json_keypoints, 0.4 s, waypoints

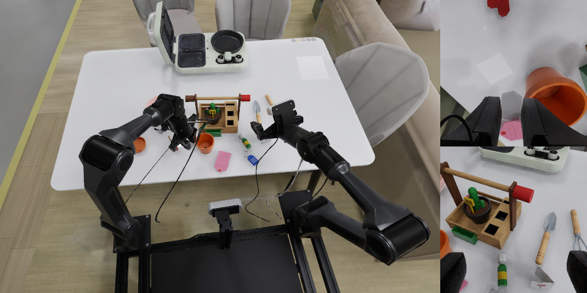R 279 -180 223, 79 32 -53, 37 -93 -1, 82. L 286 87 96, -4 -15 -99, 83 -55 5, 15. Camera -188 3 885, 50 -3 -87, -7 -100 -1
{"right": {"points": [184.8, -218.1, 286.2, 260.1, -132.2, 223.2, 298.1, -227.3, 222.0]}, "left": {"points": [290.0, 105.5, 214.2, 300.0, 77.7, 96.6, 271.1, 97.0, 94.7]}}

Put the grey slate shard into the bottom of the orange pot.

{"right": {"points": [184.9, -218.3, 286.2, 260.1, -132.0, 223.2, 298.3, -227.9, 222.0]}, "left": {"points": [297.6, 62.0, 250.3, 319.1, 36.4, 134.6, 300.3, 42.3, 131.5]}}
